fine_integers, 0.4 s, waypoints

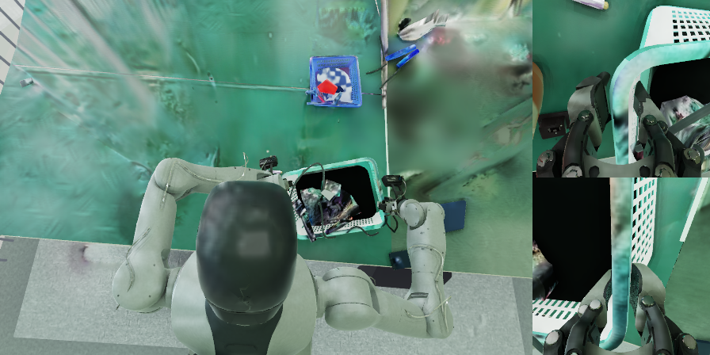R 342 -490 103, 34 24 -91, 16 -97 -19, 18. L 394 -100 107, 32 -25 -91, 25 -91 34, 24. Camera 41 -39 1330, 30 1 -95, 6 -100 1
34248,-48987,10295,-28676,-1814,-5309,1753,39365,-10012,10741,27736,4302,4104,2396

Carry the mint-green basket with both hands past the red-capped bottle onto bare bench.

35091,-49317,14364,-28706,-1853,-5700,0,39987,-10040,14483,27633,4331,4315,0
